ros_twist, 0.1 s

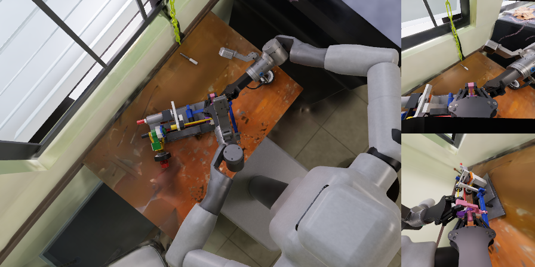R 424 -119 133, 18 95 -25, 40 -30 -86, 16. L 454 -113 174, 70 -52 -49, -60 -80 0, 16. Camera 368 78 1330, 3 -6 -100, -78 -62 1

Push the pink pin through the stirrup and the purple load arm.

right_twist: {linear: {x: 0.000, y: 0.000, z: 0.000}, angular: {x: 0.00, y: 0.00, z: 0.00}}
right_gripper: {position: 0.030}
left_twist: {linear: {x: 0.000, y: 0.000, z: 0.000}, angular: {x: 0.00, y: 0.00, z: 0.00}}
left_gripper: {position: 0.029}
